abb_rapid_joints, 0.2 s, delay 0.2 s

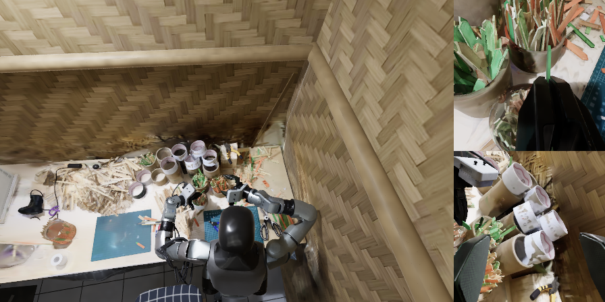R joints -96 -61 53 -38 51 36 7, 274 68 326, 43 85 -30, 69 -9 72, 67. L joints -13 58 8 -5 -32 30 -56, 294 196 129, 53 -68 -52, -77 -64 5, 1. Camera -120 36 1208, 54 3 -84, 7 -100 1
T_ROB_R: MoveAbsJ [-95.6,-60.6,53.4,-37.6,51.1,35.8,7.2], vmax, fine, tool0;
T_ROB_R: g_MoveTo 67.0;
T_ROB_L: MoveAbsJ [-13.4,58.1,8.4,-4.6,-32.4,29.6,-55.7], vmax, fine, tool0;
T_ROB_L: g_MoveTo 0.6;

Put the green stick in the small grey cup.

T_ROB_R: g_MoveTo 68.0;
T_ROB_L: MoveAbsJ [-23.2,57.4,-8.4,7.5,-19.4,27.9,-54.9], vmax, fine, tool0;
T_ROB_L: g_MoveTo 0.0;
